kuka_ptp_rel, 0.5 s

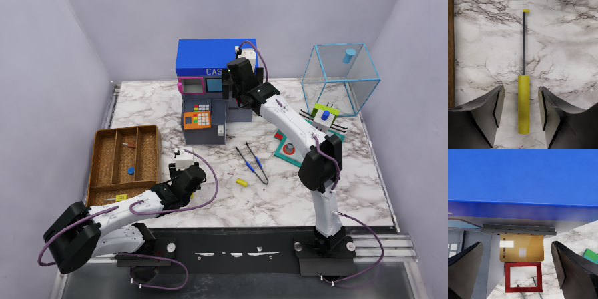R joints 35 120 119 -32 27 18, 506 -27 249, 86 6 -51, 6 -100 -1, 81. L joints -50 66 26 -7 -40 -36, 242 166 79, 83 2 -56, 3 -100 1, 40. Camera -160 21 979, 49 1 -87, 0 -100 -1

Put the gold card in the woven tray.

R: PTP_REL {A1 -0.05, A2 -0.05, A3 -0.26, A4 0.19, A5 -0.04, A6 -0.03}
R: GRIP(81.0)
L: PTP_REL {A1 -0.02, A2 0.18, A3 0.34, A4 -0.66, A5 -0.08, A6 -0.25}
L: GRIP(39.7)
